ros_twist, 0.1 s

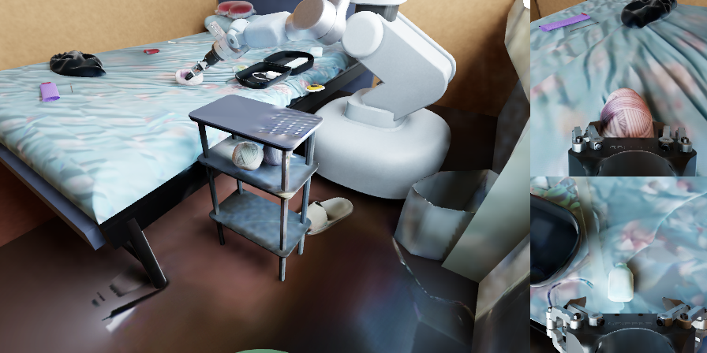R 350 -360 149, 37 17 -91, 41 -91 0, 103. L 588 414 53, 76 30 -58, 37 -93 0, 66. Camera -347 1148 407, 47 -63 -61, -81 -59 -2

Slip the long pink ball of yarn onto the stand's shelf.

right_twist: {linear: {x: 0.000, y: 0.000, z: 0.000}, angular: {x: 0.00, y: 0.00, z: 0.00}}
right_gripper: {position: 0.103}
left_twist: {linear: {x: -0.010, y: 0.003, z: 0.161}, angular: {x: 0.00, y: 0.04, z: 0.01}}
left_gripper: {position: 0.057}
